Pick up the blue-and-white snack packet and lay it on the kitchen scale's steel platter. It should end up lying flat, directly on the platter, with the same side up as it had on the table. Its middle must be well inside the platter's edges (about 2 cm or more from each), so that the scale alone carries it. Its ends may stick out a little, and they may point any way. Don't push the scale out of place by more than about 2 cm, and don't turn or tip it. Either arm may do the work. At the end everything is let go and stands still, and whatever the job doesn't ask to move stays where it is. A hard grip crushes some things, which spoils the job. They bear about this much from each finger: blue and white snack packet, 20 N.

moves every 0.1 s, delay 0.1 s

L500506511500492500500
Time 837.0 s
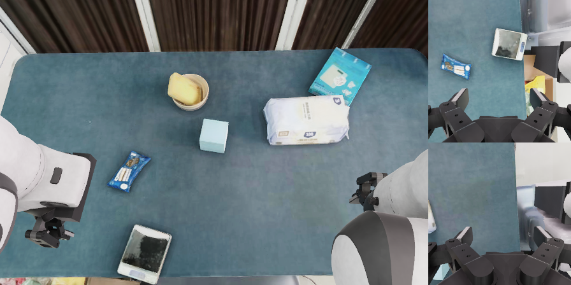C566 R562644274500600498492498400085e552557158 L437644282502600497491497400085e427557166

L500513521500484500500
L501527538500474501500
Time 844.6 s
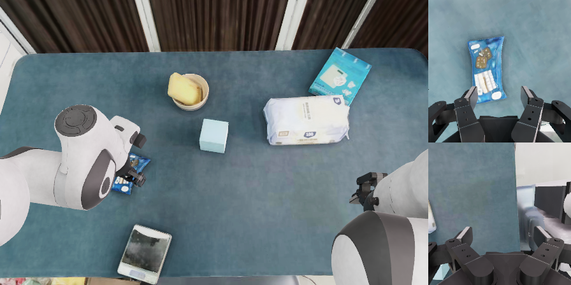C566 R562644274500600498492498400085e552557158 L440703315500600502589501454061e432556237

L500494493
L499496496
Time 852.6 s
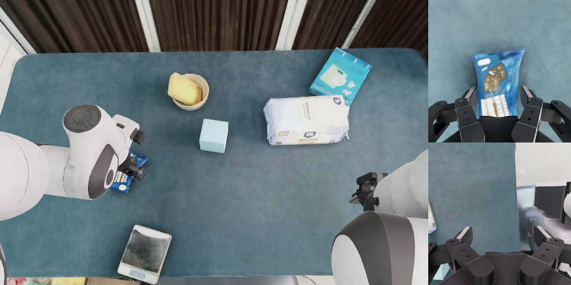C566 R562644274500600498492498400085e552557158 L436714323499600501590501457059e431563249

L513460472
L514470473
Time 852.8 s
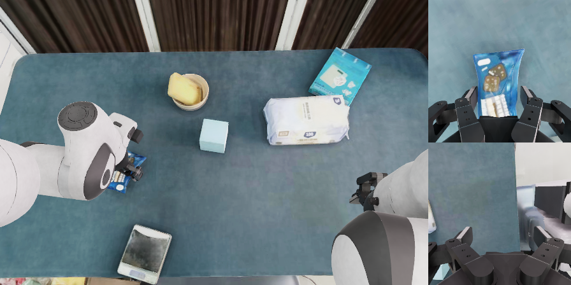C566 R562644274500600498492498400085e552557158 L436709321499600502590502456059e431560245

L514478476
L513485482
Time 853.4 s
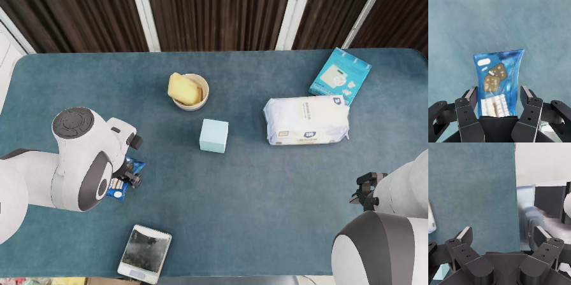C566 R562644274500600498492498400085e552557158 L437704315498600502589502455059e431556238

L511491495
L509492496
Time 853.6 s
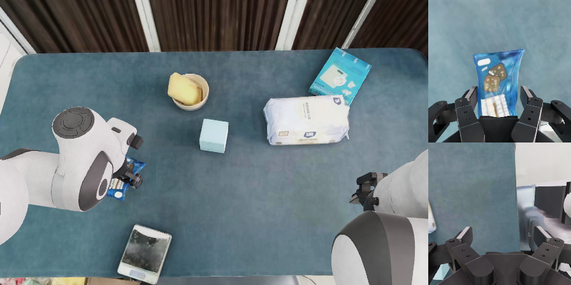C566 R562644274500600498492498400085e552557158 L438704315499600501590502456059e431556237

L506494497
L502496498
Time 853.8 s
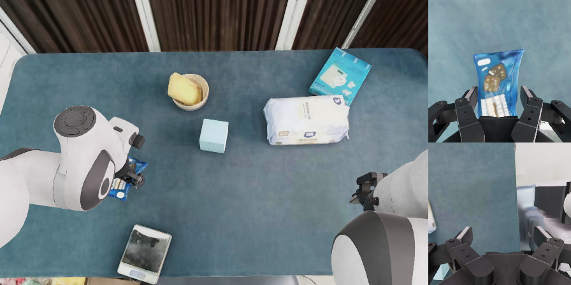C566 R562644274500600498492498400085e552557158 L440703314499600501590501456059e432556236

hold
hold
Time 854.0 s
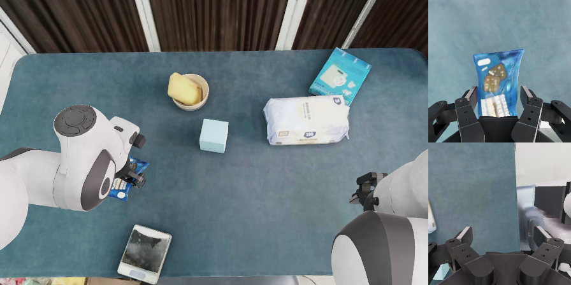C566 R562644274500600498492498400085e552557158 L440702314500600501590501456059e432555235

L499502500
L499502501
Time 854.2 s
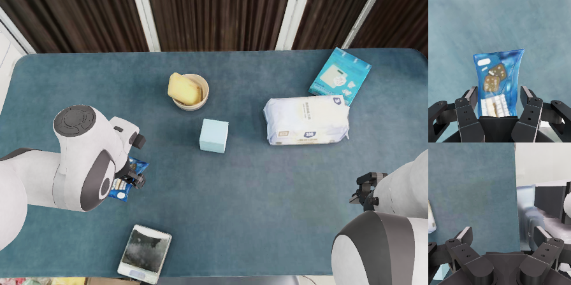C566 R562644274500600498492498400085e552557158 L440702314500600500590501456059e432555235

L499502501
L499502502
L499502502
L499501502
L499501502
L499501502
L499501502
L499501502
L499501502
L499501502
L499501502
L499501502
L500501502
L500501502
L500501502
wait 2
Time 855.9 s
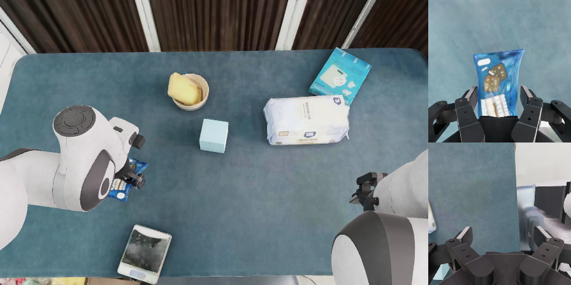C566 R562644274500600498492498400085e552557158 L440702314500600500590500456059e432555235

hold
hold
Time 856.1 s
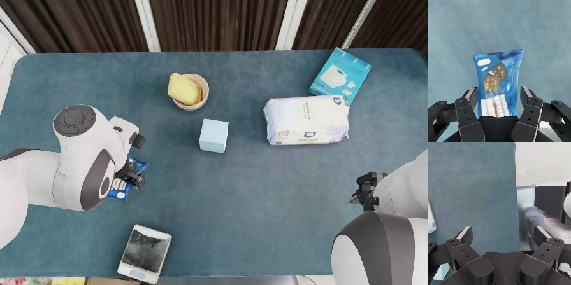C566 R562644274500600498492498400085e552557158 L440702314500600500590500456059e432555236

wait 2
L503497490
L507493481
L513490462
L519485446
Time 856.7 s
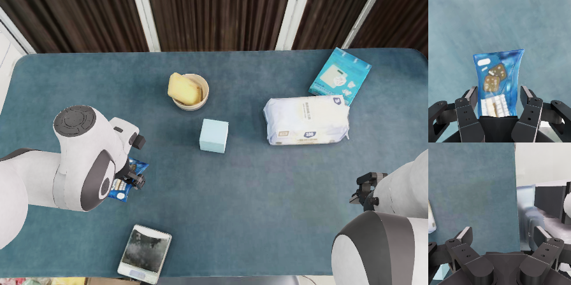C566 R562644274500600498492498400085e552557158 L440702313500600500590500456059e432555235

L525483429
L528483418
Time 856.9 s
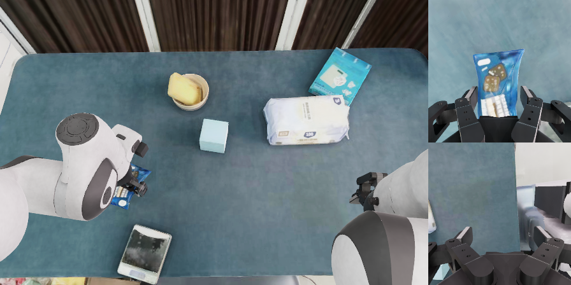C566 R562644274500600498492498400085e552557158 L443702307500600499589500454059e433554231

L527488415502497500500
L524494416503497500500
